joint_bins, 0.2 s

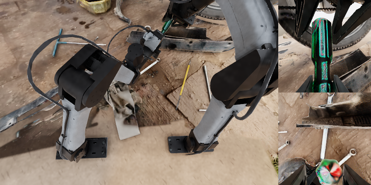R joints 5 119 124 -67 -19 21, 490 -143 243, 42 37 -83, -10 -89 -44, 45. L joints -36 132 66 74 5 9, 472 -117 186, 75 -64 14, -62 -76 -17, 24. Camera 55 1 598, 33 -3 -94, -3 -100 2

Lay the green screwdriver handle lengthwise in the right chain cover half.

128 128 128 128 128 128 115 128 128 128 128 128 128 31
